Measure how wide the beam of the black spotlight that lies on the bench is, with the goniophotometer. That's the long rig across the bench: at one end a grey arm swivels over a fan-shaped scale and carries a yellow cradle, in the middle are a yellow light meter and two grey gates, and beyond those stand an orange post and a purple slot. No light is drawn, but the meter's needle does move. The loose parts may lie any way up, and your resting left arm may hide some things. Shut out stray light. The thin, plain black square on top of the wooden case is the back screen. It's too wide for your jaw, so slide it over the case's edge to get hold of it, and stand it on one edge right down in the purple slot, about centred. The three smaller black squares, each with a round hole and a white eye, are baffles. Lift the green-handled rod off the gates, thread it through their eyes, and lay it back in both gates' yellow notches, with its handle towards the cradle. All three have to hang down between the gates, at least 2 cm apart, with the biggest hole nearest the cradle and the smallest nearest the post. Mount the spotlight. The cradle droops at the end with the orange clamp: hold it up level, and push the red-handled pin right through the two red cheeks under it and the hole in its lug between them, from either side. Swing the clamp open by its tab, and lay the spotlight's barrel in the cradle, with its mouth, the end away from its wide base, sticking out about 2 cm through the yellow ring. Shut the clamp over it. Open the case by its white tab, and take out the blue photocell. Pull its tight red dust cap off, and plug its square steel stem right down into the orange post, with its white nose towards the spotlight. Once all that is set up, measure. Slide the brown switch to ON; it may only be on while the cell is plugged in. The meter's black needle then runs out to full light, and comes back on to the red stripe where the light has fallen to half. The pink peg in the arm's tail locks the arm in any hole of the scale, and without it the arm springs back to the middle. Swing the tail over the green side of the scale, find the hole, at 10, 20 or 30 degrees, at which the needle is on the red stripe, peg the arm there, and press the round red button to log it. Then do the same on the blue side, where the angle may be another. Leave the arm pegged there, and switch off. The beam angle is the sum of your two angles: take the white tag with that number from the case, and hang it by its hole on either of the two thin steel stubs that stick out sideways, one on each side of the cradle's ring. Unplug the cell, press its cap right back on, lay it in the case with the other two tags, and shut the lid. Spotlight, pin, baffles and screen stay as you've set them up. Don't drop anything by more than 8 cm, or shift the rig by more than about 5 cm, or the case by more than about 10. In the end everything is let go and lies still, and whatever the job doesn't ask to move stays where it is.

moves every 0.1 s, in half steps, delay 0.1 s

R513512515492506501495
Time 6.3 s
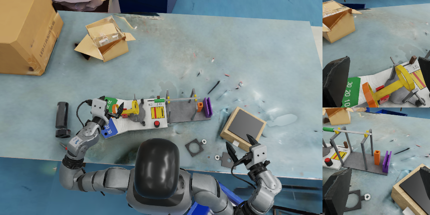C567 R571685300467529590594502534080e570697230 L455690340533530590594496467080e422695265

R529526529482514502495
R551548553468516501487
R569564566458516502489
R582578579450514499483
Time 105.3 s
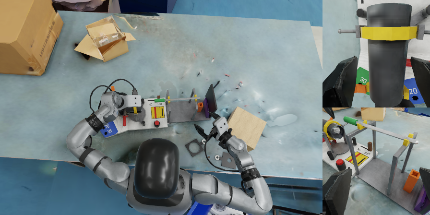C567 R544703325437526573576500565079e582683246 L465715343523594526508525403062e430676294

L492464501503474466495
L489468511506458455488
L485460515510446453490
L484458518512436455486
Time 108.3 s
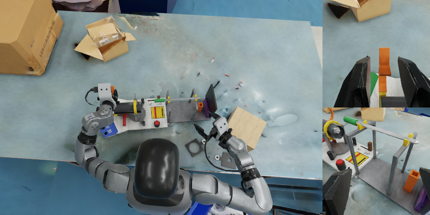C567 R544703325437526573576500565079e582683246 L448703358496548587600497506031e430699286

L504528526494502505495
L504530526494502505495
L504530524494504505495
L504530522496504502500
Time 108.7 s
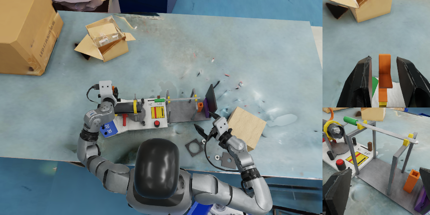C567 R544703325437526573576500565079e582683246 L448706363495550587600498506027e431699288

L505520514
L507512505
L508506499498504502495
L508506499498504502495
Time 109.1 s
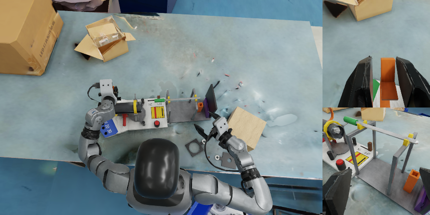C567 R544703325437526573576500565079e582683246 L447708365495550586600498506025e432700289

L508506497498504502491
L508506497498504502491
L508504497498504502491
L506506497498502502492
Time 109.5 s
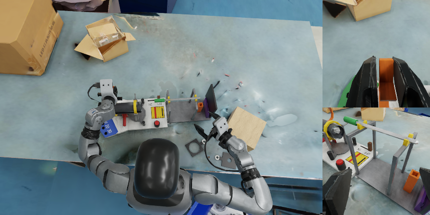C567 R544703325437526573576500565079e582683246 L448708365496550586600498505016e432700288

L506496479506502503493
L506484461516502504493
L509478445523504506495
L512480437525506506495
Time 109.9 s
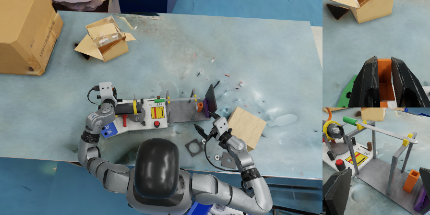C567 R544703325437526573576500565079e582683246 L447707360493543590600498508015e431703283

L518486434525506506506
L520490434527508505500
L520500436527506505500
L520510438525506506500
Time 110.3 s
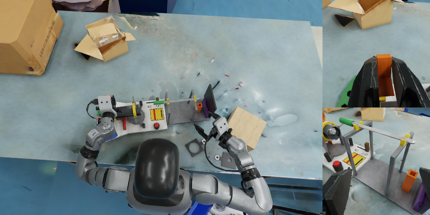C567 R544703325437526573576500565079e582683246 L448705349493529596600497508016e430708270

L517518442523506508500
L515528444521506508500
L514534454515504507500
L513536463511502507500
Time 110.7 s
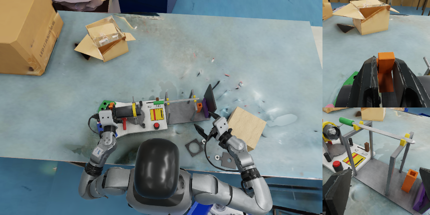C567 R544703325437526573576500565079e582683246 L449708340494514599600497506016e433713255

L511542469505502506500
L511548471502502504500
L510542479
L508536483490502503500e498490482
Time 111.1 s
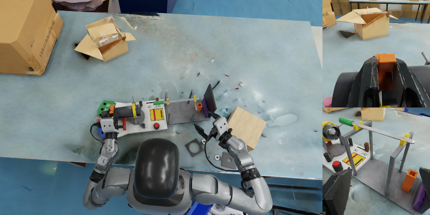C567 R544703325437526573576500565079e582683246 L449711337493505600600499507016e437714248

L509530487488504501500e493490491
L509526487490502499500
L509526487490502499500
L509526489490502499500
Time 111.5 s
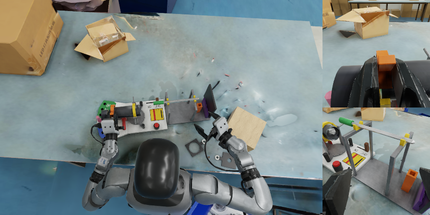C567 R544703325437526573576500565079e582683246 L449712337494506600600499506015e437714247

L509526489490502499500
L509526489490502499500
L509524489490502499500
L509524489490502501500
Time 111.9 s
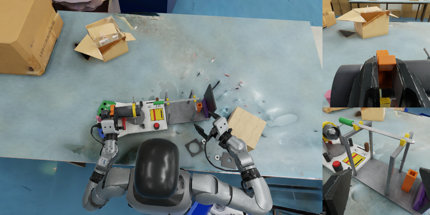C567 R544703325437526573576500565079e582683246 L449712337494506600600499507015e437714247

L509524489490502501500
L509524489490502501500
L509524489490502499500
L509524489490502499500
L509522489490502499500
L509520489490502499500
L509520489492502499500
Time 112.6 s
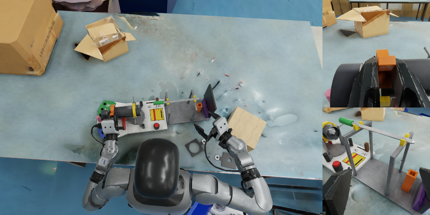C567 R544703325437526573576500565079e582683246 L449712337493507600600500507015e437714247

L507520491492504499500
L507520491492504499500
L507520491492504499500
L507520491492502501500
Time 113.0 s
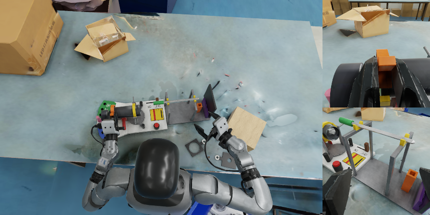C567 R544703325437526573576500565079e582683246 L449712337493507600600499507015e437714247

L507518491492502501500
L507520491492502501500
L507520491492502499500
L507520491492502499500
L507518491492502499500
L504510496496502500514
L500500500500500500506
hold
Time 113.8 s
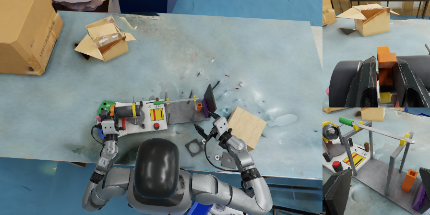C567 R544703325437526573576500565079e582683246 L448714337492509599600500508023e437714247

L506492499
L507490491502500498500
L509486485502498498500
L508480479504496498500
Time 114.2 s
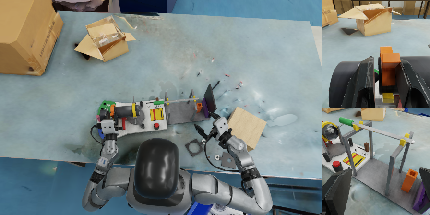C567 R544703325437526573576500565079e582683246 L448713336491508599600501509023e436713246

L508478479504496498500e491486489
L507484485e489486493
L507488489
L505494493502500496493
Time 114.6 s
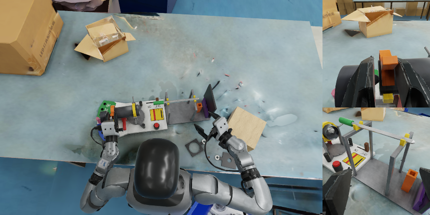C567 R544703325437526573576500565079e582683246 L448711334489507599599501511023e436712245

L505494493502500496493
L503494494502500496487
L501494494502498498488
L499502490502496498490
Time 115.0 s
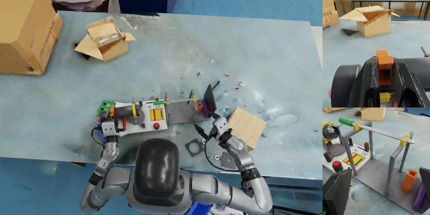C567 R544703325437526573576500565079e582683246 L449711334491507599600500509015e435712245

L499508486502496498494e497488486
L500512484502498498494e496488482
L500518482502498498494
L502522482
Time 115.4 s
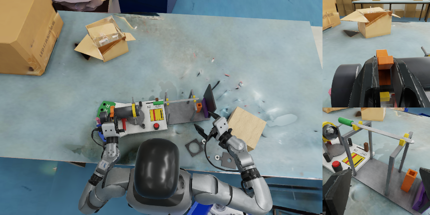C567 R544703325437526573576500565079e582683246 L449711333490505599599500510015e435711244

L502526484
L504530484494500497490
L504534484492500497490
L504532484492500497490
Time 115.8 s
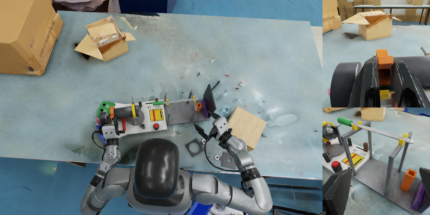C567 R544703325437526573576500565079e582683246 L449712332489501599599501511015e436711243

L503530486490500497490
L503528488490500497490e495490492
L503528488488500497490
L503528488489500495490
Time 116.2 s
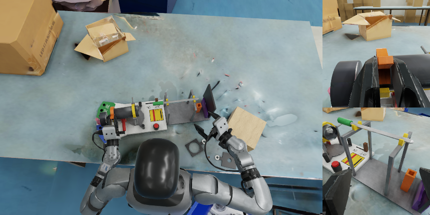C567 R544703325437526573576500565079e582683246 L449712332490500599599501510015e436711242

L503526488489498495490
L503526488489498495490
L503526490489498495490
L503524490490500497490
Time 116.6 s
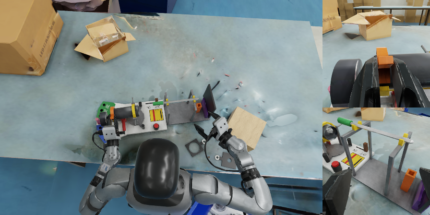C567 R544703325437526573576500565079e582683246 L449713332489500599599500511014e436711242

L503524490490500497490
L503524490490500497490
L503524490490500497490
L503524490490500497490
L503524490490500497490
L503524490490500497490
L503524490490500497490
L503524490490500497490
L503524490490500497490
L503530490490500497490
L503536490490500497490
L503540488490500497490
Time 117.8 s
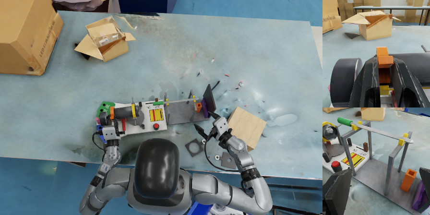C567 R544703325437526573576500565079e582683246 L449713332489500599599500511014e436711242

L503544488488500497490
L505540487488500497490
L505538489486500497490
L505534489486500497490
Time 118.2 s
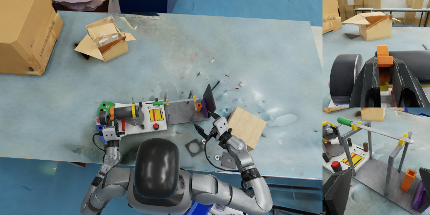C567 R544703325437526573576500565079e582683246 L449714332489498599599500511014e437711242

L505534489486500497490
L505534489486500497490
L505534489486500497490
L505534489486500497490
L505534489486500497490
L503532490486500499490
L503530490488500499490
L503530490488500499490
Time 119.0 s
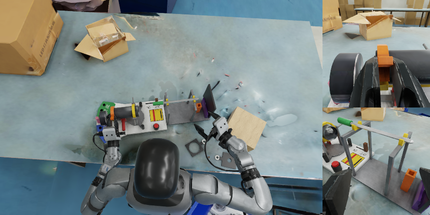C567 R544703325437526573576500565079e582683246 L449714331489499599599499511014e437711242

L503530492488500499490
L503528492488502499490
L503528492488502499490
L503528492488502499490
L505528491488502499490
L505528491486502499490
L505528491486502499490
L503528492488500499490
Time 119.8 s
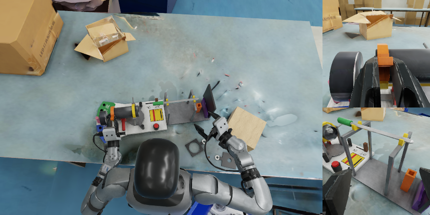C567 R544703325437526573576500565079e582683246 L449715331489499599599499511014e437711242

L503528492488500499490
L505528491488502499490
L505528491488502499490
L503528492488502499490
L503522494490500499514
L502516496494500501500
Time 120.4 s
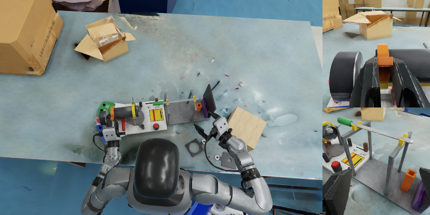C567 R544703325437526573576500565079e582683246 L449717331489502599599500511016e437711242

L502500498500500500508
L506490501504504500500
L508492501
L506494499
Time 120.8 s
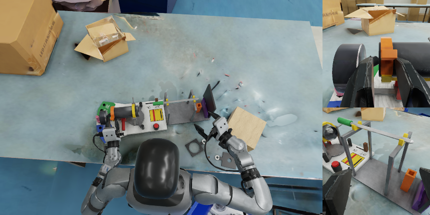C567 R544703325437526573576500565079e582683246 L448717331487502599599499513024e437711240

L508494499
L508494501
L508492483
L513488465
L524468460508510499500
L533446469516516498500
L560430492524536500500
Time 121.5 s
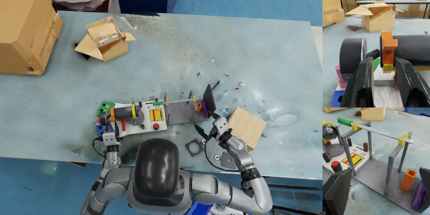C567 R544703325437526573576500565079e582683246 L449716325489503599599501511024e436708238

L575422509530552503500e466480523
L592416515537564507500e460488542
L598414515541568508500
L601422510539568512505
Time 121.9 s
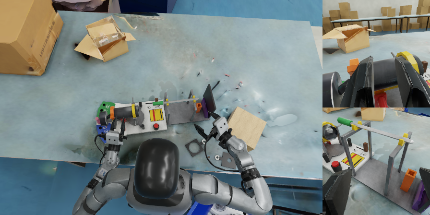C567 R544703325437526573576500565079e582683246 L463704328523485596597508478024e431705243

L603428504538570518505
L604436498537568525505
L602444494535564529500
L600452491535560535500
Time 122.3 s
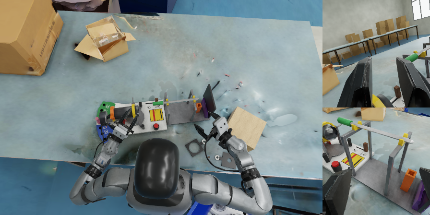C567 R544703325437526573576500565079e582683246 L480692330561472574579531447028e428706257

L597460487534558541500
L591472485533552549500
L585484488531546555500
L571498491526534562505
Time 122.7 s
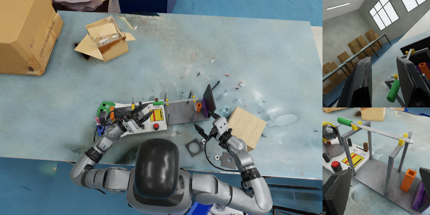C567 R544703325437526573576500565079e582683246 L496685330587480544546562437028e427702273

L560510496523526568505
L538522502513512569505
L525526508504502566500
L504534518490488565500
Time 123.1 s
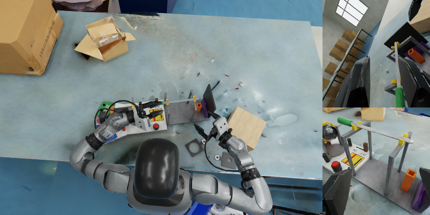C567 R544703325437526573576500565079e582683246 L504687331592514536511580441033e427693286

L490536525480478564500
L475546531465466560500
L469550529455458551500
L466548527450454541500
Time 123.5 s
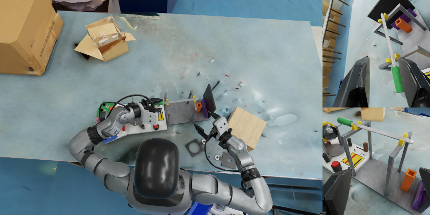C567 R544703325437526573576500565079e582683246 L503691336577546544495573432033e430685293

L468546523445454535500
L471540517450458527500
L471532517456460520500
L479522512467470513500
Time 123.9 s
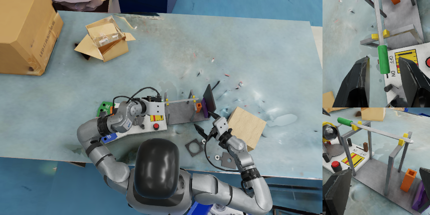C567 R544703325437526573576500565079e582683246 L498700339551575541503546411033e439678303

L487512509477476508500
L495500507488488503500
L500490504
L502486504
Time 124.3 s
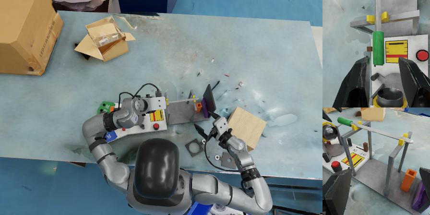C567 R544703325437526573576500565079e582683246 L496703340543582537511536407033e442676305

L504484504
L506484503506502497500
L504484504506502497500
L506482503506502497500
L506482501504504498500
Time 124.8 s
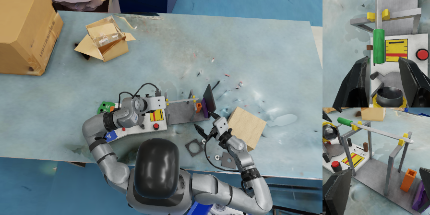C567 R544703325437526573576500565079e582683246 L496703340543583537512535407033e442676305

L506484503504504498500
L508482501506504497500
L506482503506502495500
L506482503506502495500
